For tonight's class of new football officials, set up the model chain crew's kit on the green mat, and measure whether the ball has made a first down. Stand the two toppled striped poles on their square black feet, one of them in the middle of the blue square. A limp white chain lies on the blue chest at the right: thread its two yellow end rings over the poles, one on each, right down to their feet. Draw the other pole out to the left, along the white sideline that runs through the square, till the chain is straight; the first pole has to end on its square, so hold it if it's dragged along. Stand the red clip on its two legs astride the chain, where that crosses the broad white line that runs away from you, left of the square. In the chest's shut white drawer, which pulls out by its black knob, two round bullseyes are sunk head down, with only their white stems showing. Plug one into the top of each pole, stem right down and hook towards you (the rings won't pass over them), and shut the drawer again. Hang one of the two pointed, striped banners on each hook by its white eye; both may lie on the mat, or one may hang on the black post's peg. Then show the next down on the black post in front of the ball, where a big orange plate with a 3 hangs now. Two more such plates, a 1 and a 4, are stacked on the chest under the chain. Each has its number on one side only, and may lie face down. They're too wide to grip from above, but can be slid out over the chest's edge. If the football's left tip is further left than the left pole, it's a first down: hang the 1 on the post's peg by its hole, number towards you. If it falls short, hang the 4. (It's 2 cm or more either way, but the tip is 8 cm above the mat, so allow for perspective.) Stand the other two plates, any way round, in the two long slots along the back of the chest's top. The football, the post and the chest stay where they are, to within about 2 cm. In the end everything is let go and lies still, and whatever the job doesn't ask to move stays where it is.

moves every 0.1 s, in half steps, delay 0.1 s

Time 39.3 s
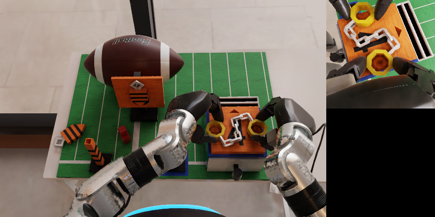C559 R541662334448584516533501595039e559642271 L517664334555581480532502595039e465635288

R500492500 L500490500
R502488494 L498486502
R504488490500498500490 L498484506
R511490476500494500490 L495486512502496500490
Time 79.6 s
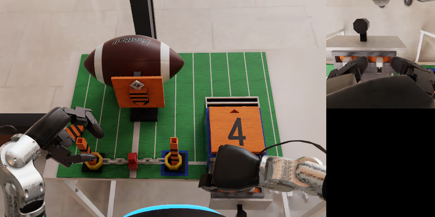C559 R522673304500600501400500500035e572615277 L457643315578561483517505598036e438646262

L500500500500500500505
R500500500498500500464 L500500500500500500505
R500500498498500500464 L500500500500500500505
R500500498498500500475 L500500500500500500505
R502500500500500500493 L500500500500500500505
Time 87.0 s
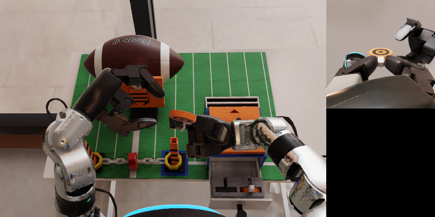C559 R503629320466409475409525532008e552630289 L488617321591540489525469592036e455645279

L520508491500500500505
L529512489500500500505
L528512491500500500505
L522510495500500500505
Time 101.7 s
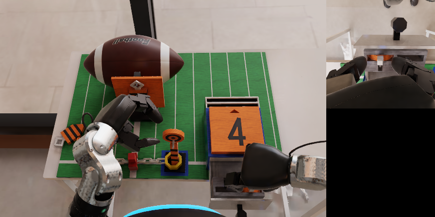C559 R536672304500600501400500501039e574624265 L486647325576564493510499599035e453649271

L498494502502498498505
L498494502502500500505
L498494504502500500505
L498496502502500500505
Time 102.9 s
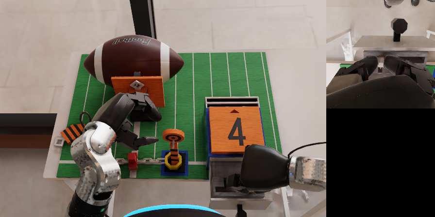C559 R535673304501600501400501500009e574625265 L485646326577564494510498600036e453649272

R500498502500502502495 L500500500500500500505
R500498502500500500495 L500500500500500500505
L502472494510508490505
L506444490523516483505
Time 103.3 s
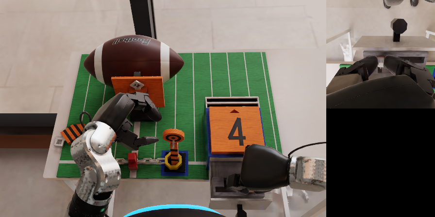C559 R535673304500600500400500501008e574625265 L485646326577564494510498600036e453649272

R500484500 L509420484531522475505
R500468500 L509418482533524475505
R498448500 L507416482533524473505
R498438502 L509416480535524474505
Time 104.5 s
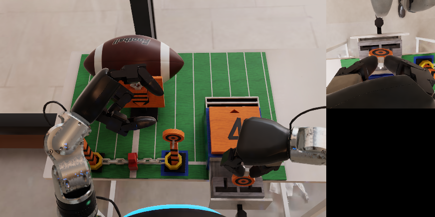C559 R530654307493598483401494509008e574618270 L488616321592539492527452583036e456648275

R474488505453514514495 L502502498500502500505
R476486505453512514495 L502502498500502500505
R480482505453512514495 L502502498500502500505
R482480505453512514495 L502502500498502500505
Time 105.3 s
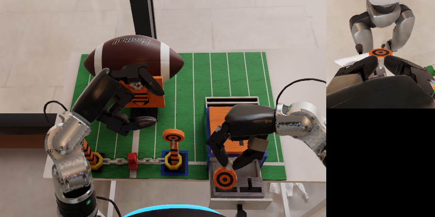C559 R522649309474574438405490529008e568621279 L488616321592538492528452583036e456648275

R484476507453512512495 L500500500500500502505
R486476505455512512495 L502500500500500502505
R484476505455512512495 L500500500500500500505
R484476507455512512495 L500498500500500500505
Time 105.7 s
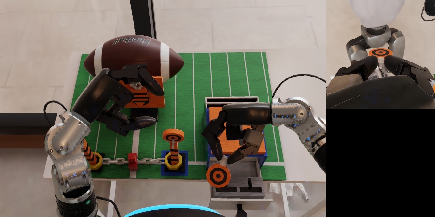C559 R519645310464553423408493538008e566622282 L488616321592539491528452583036e456648275

R482476507455510512495 L500498498500500500505
R482476507457510514495 L500500500500500500505
R484476507457510514495 L500500500502500500505
R484476509457510514495 L500500500500500500505
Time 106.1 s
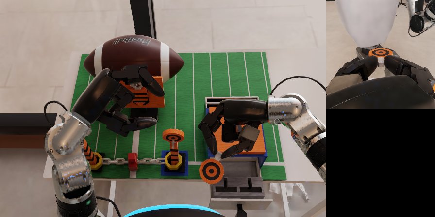C559 R516642310456527415411497545008e564624284 L488616321592539491528452583036e456648275

R484476509455508514495 L500500500500500500505
R481476511455508514495 L500500502500500500505
R483476511455508512495 L500500500500500500505
R483476511455508512495 L500500500500500500505
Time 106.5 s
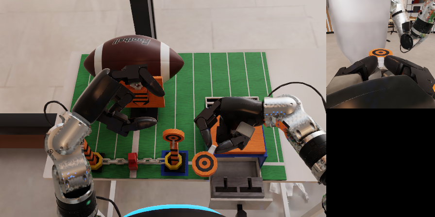C559 R513639312449500414414502550008e562625285 L488616321592539491528452583036e456648275

R485476511455506512495 L500500500500500500505
R483476513455506512495 L500500500500500500505
R485474515455506512495 L500500500500500500505
R485474515455506512495 L500500500500500500505
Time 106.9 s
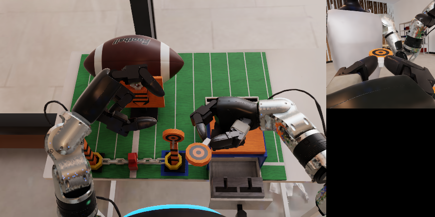C559 R511636314447477419416510553008e560626286 L488616321592539491528452583036e456648275

R485474515457506512495 L500500500500500500505
R485472515457506514495 L500500500500500500505
R485472517457506514495 L500500500500500500505
R485472517455506514495 L500500500500500500505
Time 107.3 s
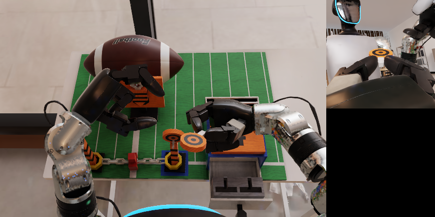C559 R508632316446450433417519552008e558626287 L488616321592539491528452583036e456648275

R485476517457506512495 L500500500500500500505
R487478515463504512495e490512502 L500500500500500500505
R489482512471502511495e490514500 L500500500500500500505
R491484512474502509495 L500500500500500500505
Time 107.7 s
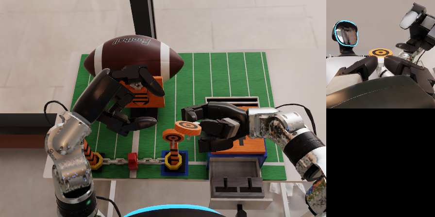C559 R506629319448431449417526550008e557628287 L488616321592539491528452583036e456648275

R491486512474502507495 L500500500500500500505
R492488510476502509495 L500500500500500500505
R494490506480502507495 L500500500500500500505
R496492506482502507495 L500500500500500500505
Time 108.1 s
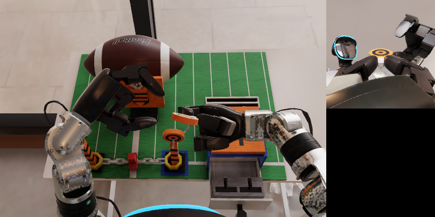C559 R505628321450422461417530547008e556629287 L488616321592539491528452583036e456648275

R496492502490500506495 L500500500500500500505
R496494500 L500500500500500500505
R498496500 L500500500500500500505
R498496500 L500500500500500500505
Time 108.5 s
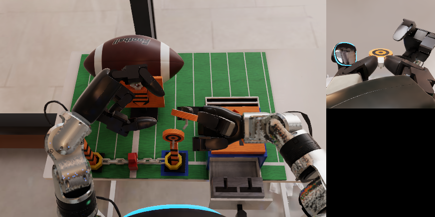C559 R505627321452419467417531546008e556630287 L488616321592539491528452583036e456648275

R498496500 L500500500500500500505
R498496500 L500500500500500500505
R498496500 L500500500500500500505
L500500500500500500505
L500500500500500500505
L500500500500500500505
L500500500500500500505
L500500500500500500505
L500500500500500500505
L512506499500500500505
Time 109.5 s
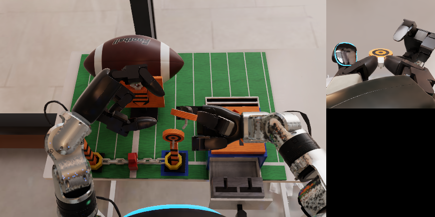C559 R504627321452419466416530546008e555630287 L488616321592539491528452583036e456648275

L524510497500500500505
L530514495500500500505
L526514495500500500505
L522512497500500502505
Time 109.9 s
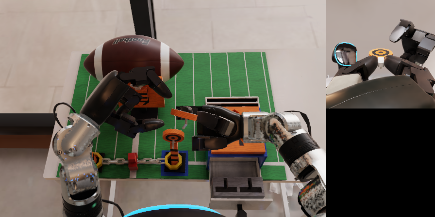C559 R504627321452419466416530545008e555630287 L491617320592538491528452583036e458648274

L518510497502500502505
L518510497500500500505
L516510497500500500505
L512506499500498500505
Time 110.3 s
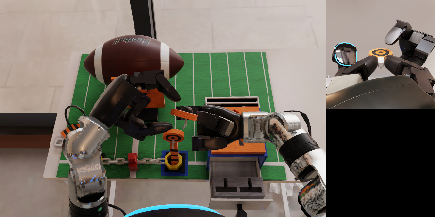C559 R504627321452419466416530545008e555630287 L495619320592539491528452583036e460649273

L510506498500498500505
L510506498500500500505
L506504498500500500505
L502504500500500500505
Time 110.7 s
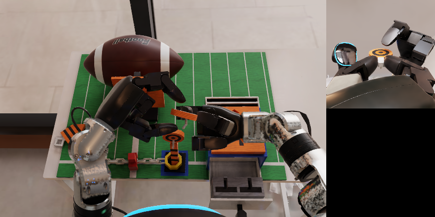C559 R504627321452419466416530545008e555630287 L497620320592539491528452583036e460650272

L500504500498500500505
L500504500498500500505
L500502500498500500462
L500502500498500500462
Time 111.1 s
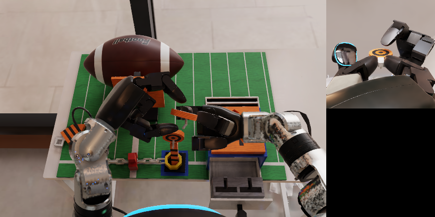C559 R504627321452419466416530545008e555630287 L497620320592539491529451583032e461650272

L500502500498500500473
L500502500500500500492
L500502500500498500494
L500502500500500500494
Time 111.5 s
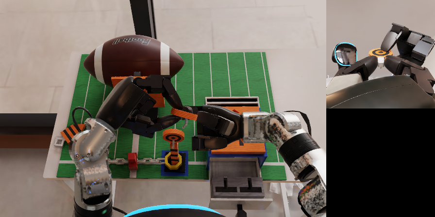C559 R504627321452419466416530545008e555630287 L497620320592539491529452583009e461650272

L500502500500500500494
hold
hold
hold
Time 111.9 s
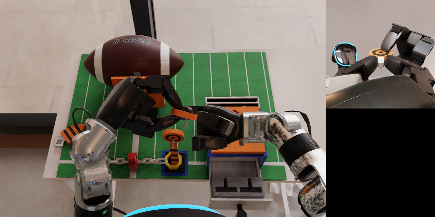C559 R504627321452419466416531546008e555630287 L497620320592539492528452583009e461650272

hold
R500500498500500500539
R500500498500500500539
R500500498500500500532
R502502502498500500521
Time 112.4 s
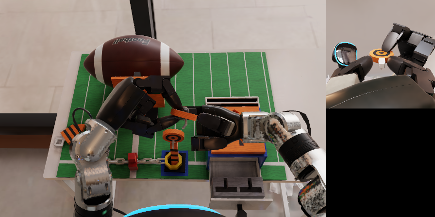C559 R504627321453419466416530545025e555630287 L497621320592539491528452583009e461650272

R502502502498500500514
R502502502498500498509
R500502500500500498507
R498500500500500498506
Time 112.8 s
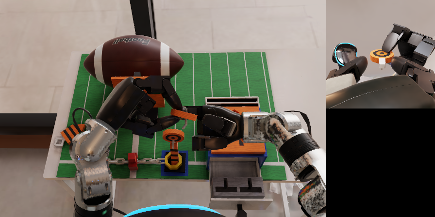C559 R505627321453419466416530545037e555630287 L497621320592539491528452583009e461650272

R498500500500500500505
hold
R508514504502500500500
R518530511
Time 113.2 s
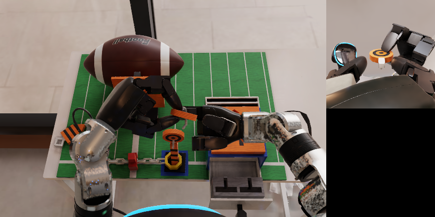C559 R505627321452419466416530545038e555630287 L497621320592539491528452583009e461650272

R520538509514502493500
R520536505523502489500
R514526497529502487500 L474510505494496506495
R510518494529502487500 L448524510487490511495
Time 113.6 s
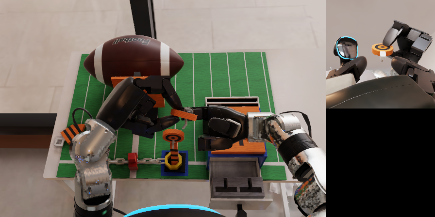C559 R508632322450423460417529548039e554630288 L497621320591539491529452583009e460650272

R506514490529500487500 L425532515483488513495
R504510492521500489500 L444524509486490507495
R504512490521498489500 L442528509486490509495
R504514490523500489500 L436532509483488511495
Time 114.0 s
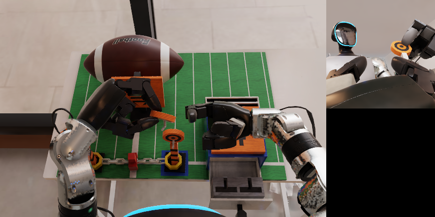C559 R509633322446432450419526552039e555629288 L488625321589545493528460587009e455650271

R507516488529500489500 L421538512481486513495
R504514490520500491500 L444526509486490507495
R504512490522498491500 L442528509486490509495
R507514488523498489500 L434532509483488511495
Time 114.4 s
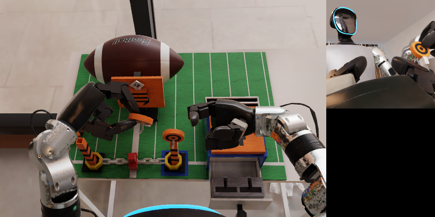C559 R510634320443443441420522556039e556629287 L477630323586551494524470592009e449649269

R509516486529498487500 L418538508481484515495
R507514488520500491500 L440528505486488509495
R505512488520500491505 L440528505488488509495
R505514486522498491505 L434530507485488511495
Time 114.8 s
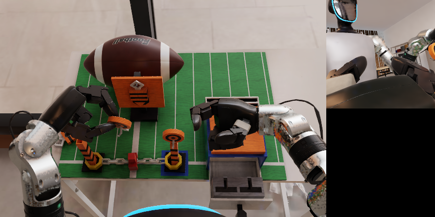C559 R511635318441454433420519557039e558628286 L467635324582557494521480596009e444647268

R507514484529498489500 L418536506481484515495
R505512488522498491500 L438526505488488509495
R507512488524498491500 L438528503488488509495
R507514486526498491500 L430532503485486511495
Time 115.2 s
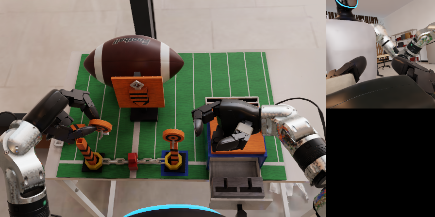C559 R511637316440467427420514559039e560628284 L456640325577563494515491598009e439645266

R509514484531500489500 L422534502483484513495
R509516482537498488500 L432530501485486511495
R511516480543498486500 L440524501490488510495
R511520478547498484500 L460514500494492506495
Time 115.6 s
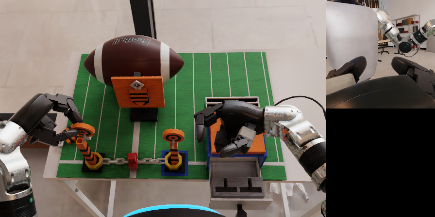C559 R513639313440484422420509560040e563627282 L446646325573567493510500600009e435643265

R513520477549498484500 L474506499498494502495
R511520476549496486500 L484500499
R511520478549496486500 L486498499
R511522480549494484500 L488498499
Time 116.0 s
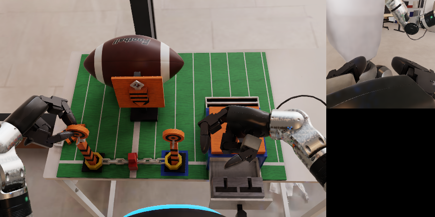C559 R515642309441511420419500559040e567626278 L443647325573568492509503600009e434642265

R513524481549494484500e517504473 L488498499
R515526481549494484500e515506471 L490498500
R515526483551496484500 L494498500
R515524485553494484500
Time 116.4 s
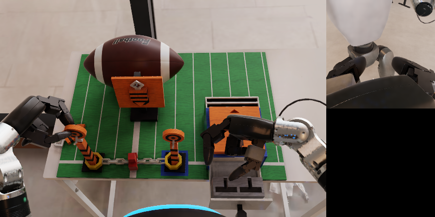C559 R517647305446537425417492555040e569626274 L442647325573568493507502600009e434642265

R515526483551494484500
R515526483549494484505
R515526483549494484505
R515526483549494484500
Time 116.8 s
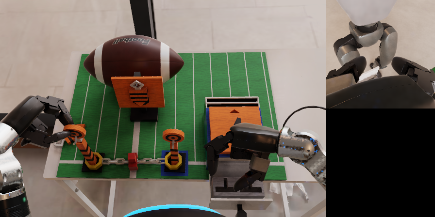C559 R519651302453562437414484549040e572625269 L442647325573568494507502600009e434642265

R515524481549494484500
R515522481549492484500
R513520483549492484500
R513518483549492484500
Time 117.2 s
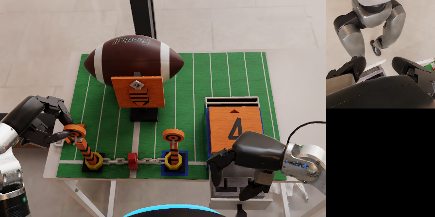C559 R522655298461581455411480541040e575622264 L442647325573568494507502600009e434642265

R515518483549494484500
R515516483549492484500
R515516485549492482500
R513514485549492480500
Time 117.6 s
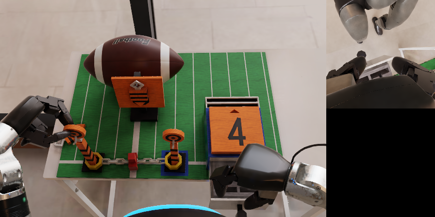C559 R524658294470593478408478532041e577619258 L442647325573568494507502600009e434642265

R513516487549492480500
R515516489549490480500e504494460
R514518491549490480500e502502460
R516518493549488480500
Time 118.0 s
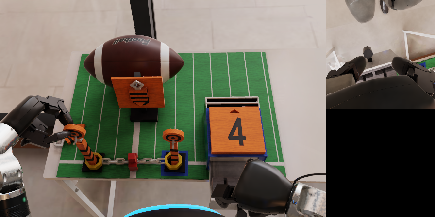C559 R526662290480598501404480522041e578616252 L441647325573568494507502600009e434642265

R516520495549486480500
R514522493547484480500
R513524489545484480500
R509524488541482482500
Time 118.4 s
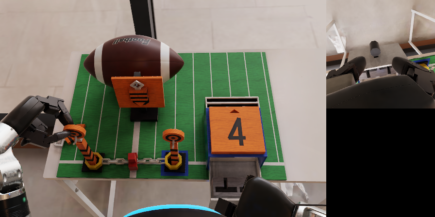C559 R528665289488596524402485512041e578617246 L442647325573568494507502600009e434642265

R505528486537482486500
R502530490523486489500
R502532490510492492500
R502528492502494494500
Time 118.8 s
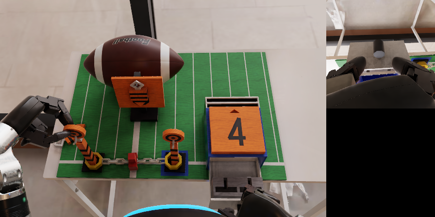C559 R529669289493589546400493500041e577621242 L442647325573568494507502600009e434642265

R500526492
R500520490
R500520490
R500522490
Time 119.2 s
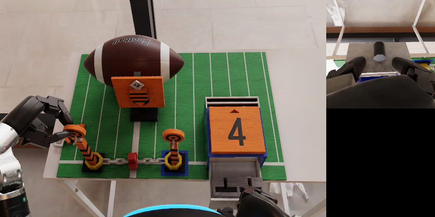C559 R529671290494588548400494498041e576623243 L442647325573568494507502600009e434642265

R498520492
R499516488
R501512486
R501508486
